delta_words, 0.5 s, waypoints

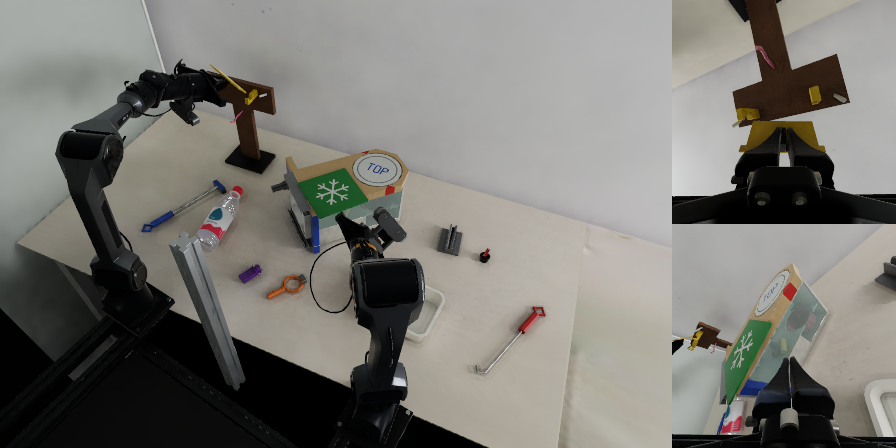R 61 848 734, 0 41 91, 65 70 -31, 0. L -296 690 1094, 53 40 74, -73 -23 65, 7. Camera 993, 0 75 66, 100 0 0

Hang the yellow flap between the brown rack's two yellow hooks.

R right 0 L down 23 near 2 ccw 1 close 7
